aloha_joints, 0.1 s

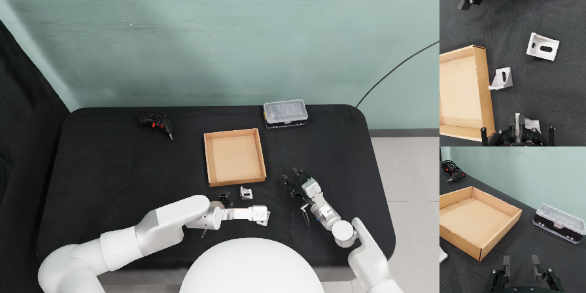R joints 6 43 -26 -90 22 -4 8, 530 -202 83, 85 47 -22, 52 -81 27, 32. L joints -57 33 80 -107 0 59 -34, 431 10 79, 43 -31 -85, -89 -1 -45, 6. Camera 36 39 1186, 48 0 -88, -1 -100 -1
[-1.004, 0.578, 1.396, -1.862, 0.000, 1.031, -0.601, 0.08, 0.105, 0.744, -0.462, -1.563, 0.378, -0.075, 0.138, 0.46]

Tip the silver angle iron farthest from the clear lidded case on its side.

[-1.148, 0.541, 1.539, -1.852, 0.063, 1.026, -0.723, 0.00, 0.057, 0.818, -0.446, -1.628, 0.422, -0.061, 0.199, 0.44]
